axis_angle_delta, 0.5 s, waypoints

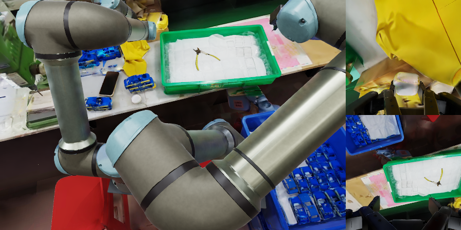R 371 -286 428, 48 -1 -88, 2 100 -1, 88. L 768 302 103, 55 -16 -82, 28 96 0, 42. Camera -194 -17 873, 48 10 -87, 10 -99 -5

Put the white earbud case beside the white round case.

left position: -1.1 -0.4 2.4; gripper: 0.2
